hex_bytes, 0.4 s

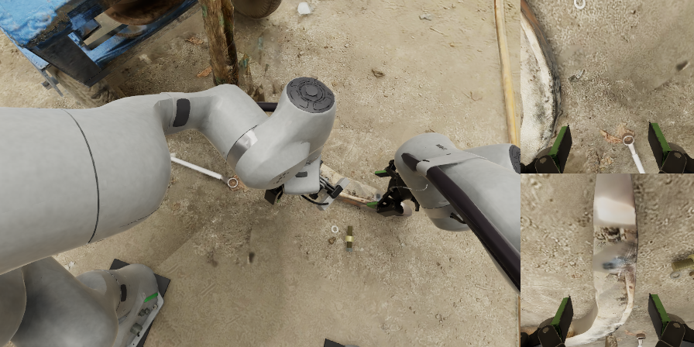R 313 755 209, -33 94 13, -36 0 -93, 87. L 68 674 197, 0 100 -10, -66 -7 -75, 88. Camera 838, 0 95 32, 100 0 0

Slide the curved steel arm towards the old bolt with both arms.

80080080080080080000E8505E49278547B4803000
